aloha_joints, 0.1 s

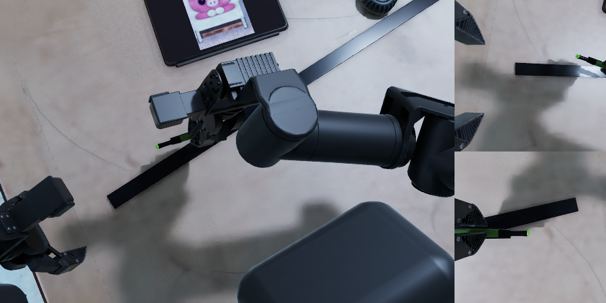R joints -33 -18 56 -111 45 72 88, 393 11 68, 3 34 -94, 99 -11 -1, 10. L joints 6 66 -4 -137 -6 51 -76, 321 271 131, 5 -34 -94, -99 -16 0, 89. Camera 139 69 1059, 20 -9 -98, -43 -90 0
[0.110, 1.154, -0.077, -2.394, -0.100, 0.893, -1.335, 0.82, -0.581, -0.322, 0.984, -1.933, 0.794, 1.265, 1.544, 0.09]

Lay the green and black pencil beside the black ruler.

[0.110, 1.154, -0.077, -2.394, -0.100, 0.893, -1.335, 0.83, -0.653, -0.242, 0.984, -1.790, 0.713, 1.228, 1.476, 0.00]
